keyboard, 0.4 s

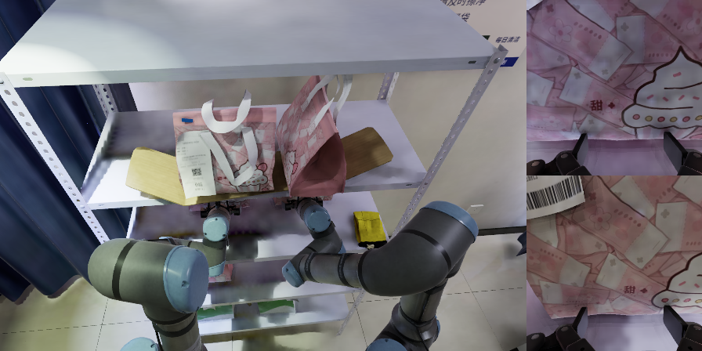R 145 1017 797, -7 66 75, 100 0 9, 88. L -158 1018 763, -6 66 75, 100 0 9, 88. Camera 1062, 0 74 67, 100 0 0

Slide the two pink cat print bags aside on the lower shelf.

R> a1 w6 L> w5
